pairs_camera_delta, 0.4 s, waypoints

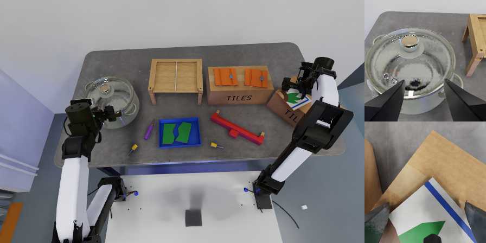R 529 -149 886, 15 -1 99, 97 21 -15, 85. L -301 -51 717, -9 -49 87, 99 -11 4, 44. Camera 862, -2 -47 -88

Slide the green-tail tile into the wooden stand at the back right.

R: position x=-7 y=+8 z=+0 rotation rx=-1.0 ry=-0.6 rz=+0.9 grip=+1 | L: position x=+0 y=+0 z=+0 grip=+1
